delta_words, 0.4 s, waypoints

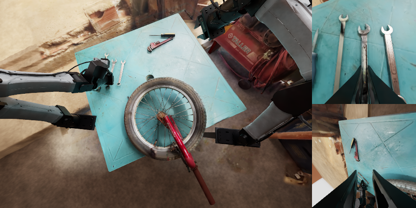R 160 401 406, -29 86 42, 42 51 -75, 35. L -303 618 330, 5 78 62, 99 3 -11, 14. Camera 632, -4 97 24, 100 5 0

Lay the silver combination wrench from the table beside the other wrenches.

R right 0 close 1 L right 2 up 5 away 4 tipaway 1 tipright 1 close 14
